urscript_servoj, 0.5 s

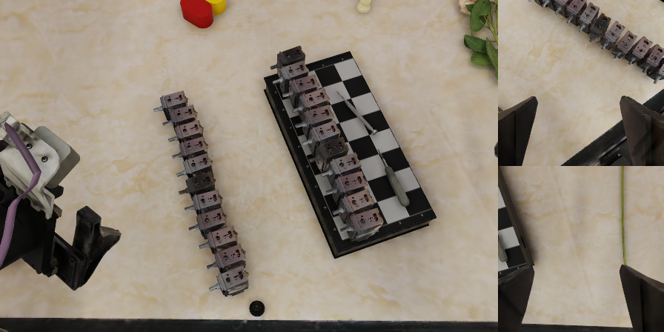R joints -11 62 56 -45 -8 -12, 274 -342 188, 64 3 -77, 7 -100 2, 89. L joints -20 32 43 -47 14 11, 181 208 204, 65 -49 -58, -61 -80 0, 90. Camera -2 -2 752, 40 3 -92, 1 -100 -3
servoj([-0.1957, 1.0744, 0.9800, -0.7801, -0.1415, -0.2169]) # right
rq_move(2) # right
servoj([-0.3483, 0.5634, 0.7455, -0.8126, 0.2421, 0.1868]) # left
rq_move(1) # left

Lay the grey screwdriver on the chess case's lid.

servoj([-0.1935, 1.0657, 0.9968, -0.7930, -0.1871, -0.2216]) # right
rq_move(0) # right
rq_move(0) # left
